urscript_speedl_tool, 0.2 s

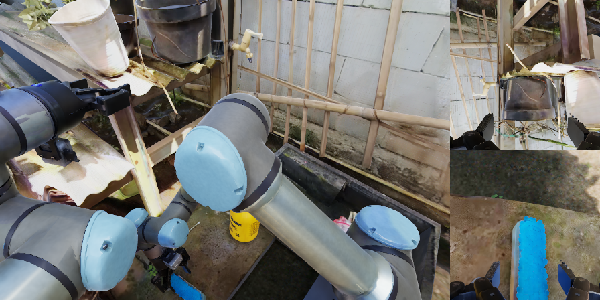R -157 879 322, 34 91 -22, -54 0 -84, 72. L -235 203 435, 18 19 97, -98 -5 19, 88. Camera 961, 0 65 76, 100 0 0

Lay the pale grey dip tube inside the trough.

speedl(in_tool([0.021, -0.002, -0.043, 0.00, 0.00, 0.00]), a=5) # right
rq_move(45) # right
speedl(in_tool([0.000, 0.000, 0.000, 0.00, 0.00, 0.00]), a=5) # left
rq_move(0) # left
